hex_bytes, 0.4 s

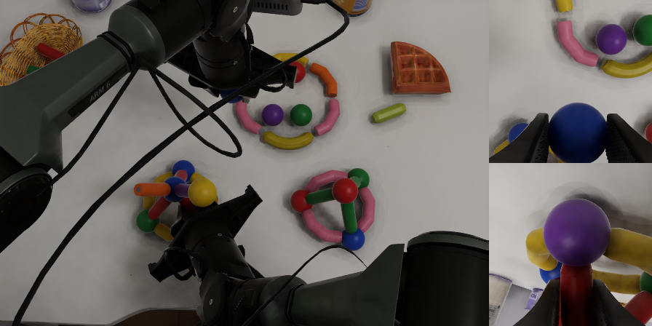R -76 755 223, -29 67 68, -78 25 -58, 17. L -21 655 351, 7 99 7, 97 -5 -24, 33. Camera 805, -1 93 36, 100 1 0

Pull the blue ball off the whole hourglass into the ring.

800800800800800800F449AE95A9C27C88556A9C92
